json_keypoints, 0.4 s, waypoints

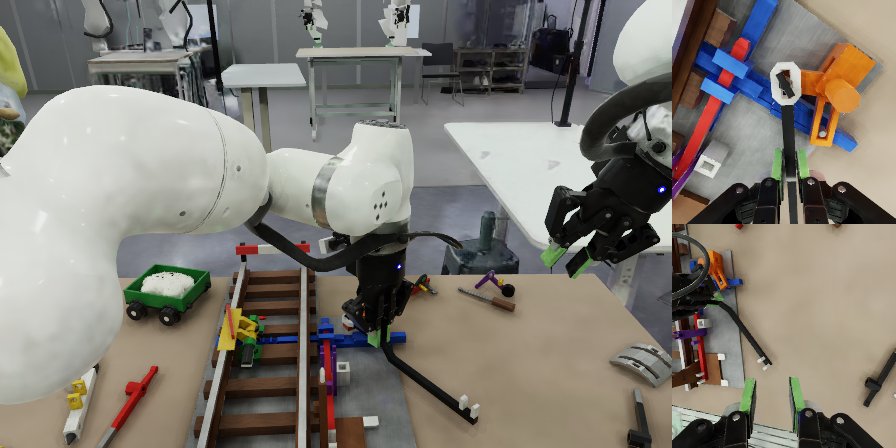R 441 -316 240, 22 39 -90, -1 -92 -40, 28. L 540 -94 46, -2 0 -100, 63 -78 -1, 10. Camera -108 -34 557, 90 1 -43, 1 -100 -1
{"right": {"points": [415.3, -362.5, 347.9, 441.5, -293.8, 250.1, 440.9, -337.7, 230.8]}, "left": {"points": [542.3, -93.4, 165.7, 549.5, -105.5, 45.6, 530.6, -81.9, 45.9]}}

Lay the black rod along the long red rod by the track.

{"right": {"points": [416.9, -363.4, 347.9, 441.8, -294.4, 250.1, 440.7, -337.5, 230.8]}, "left": {"points": [531.7, -75.1, 165.2, 533.1, -84.9, 45.2, 525.3, -66.4, 45.2]}}
